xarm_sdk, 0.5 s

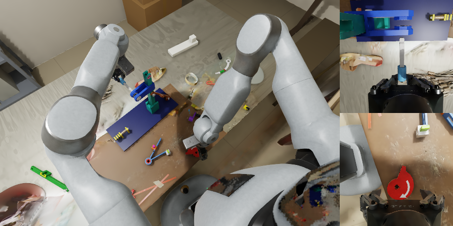R 254 -114 33, 0 0 -100, 98 -18 0, 92. L 703 40 252, 25 2 -97, -18 98 -2, 20. Camera 138 129 960, 36 -24 -90, -55 -83 0
right.set_servo_cartesian([253.6, -114.5, 33.4, -179.9, -0.1, 79.9])
right.set_gripper_position(766)
left.set_servo_cartesian([703.5, 40.1, 252.1, -178.5, 14.3, -169.2])
left.set_gripper_position(165)

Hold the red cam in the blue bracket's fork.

right.set_servo_cartesian([253.2, -114.7, 11.9, -179.5, 0.5, 80.0])
right.set_gripper_position(768)
left.set_servo_cartesian([703.5, 40.0, 252.3, -178.5, 14.3, -169.1])
left.set_gripper_position(0)
